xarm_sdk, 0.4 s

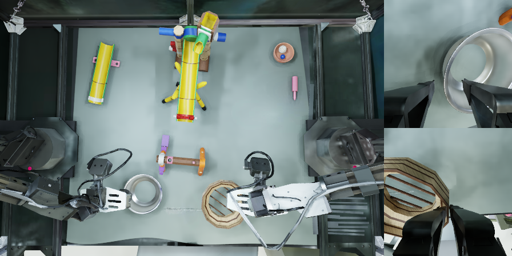R -167 -163 113, -26 2 -97, -11 -99 1, 3. L -148 206 47, -2 -35 -94, 0 -94 35, 33. Camera 3 -2 854, 7 0 -100, 0 -100 0
right.set_servo_cartesian([-167.5, -162.5, 112.6, 179.5, 14.9, -6.2])
right.set_gripper_position(39)
left.set_servo_cartesian([-147.8, 206.1, 47.2, 159.6, 0.8, -0.5])
left.set_gripper_position(458)

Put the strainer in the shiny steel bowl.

right.set_servo_cartesian([-168.1, -160.7, 114.6, 179.7, 15.0, -6.2])
right.set_gripper_position(0)
left.set_servo_cartesian([-141.5, 208.4, 41.2, 160.1, 0.3, 0.5])
left.set_gripper_position(465)
